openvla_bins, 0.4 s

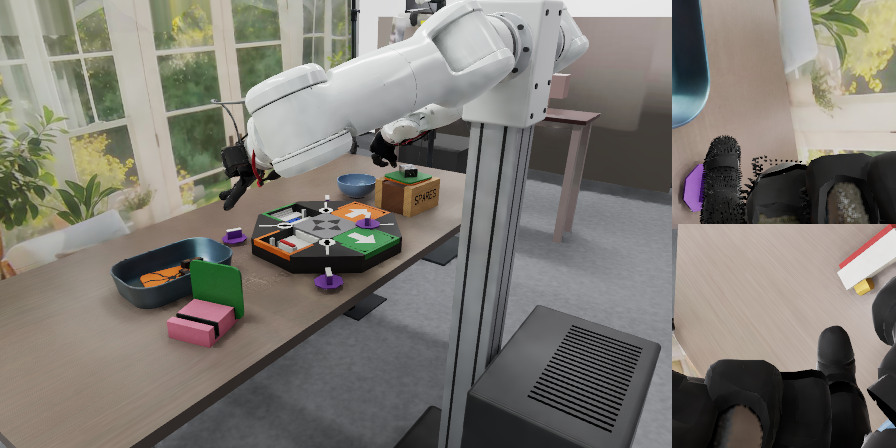R 179 -198 1680, 37 77 52, 61 23 -76, 22, tips -6 -139 193, 4 -155 186, 0 -131 118, 8 -123 102, 20 -127 101. L -246 -62 1067, -68 74 3, -30 -31 91, 60, tips -51 124 192, -31 192 192, -19 132 96, -3 134 89, 8 132 78. Camera 550, 0 -92 -38

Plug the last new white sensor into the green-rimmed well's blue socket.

134 132 140 130 133 130 70 128 128 128 128 128 128 128 128 128 128 128 128 128 128 128 128 128 128 128 128 128 173 128 128 128 128 128 128 128 128 128 128 128 128 128 128 128
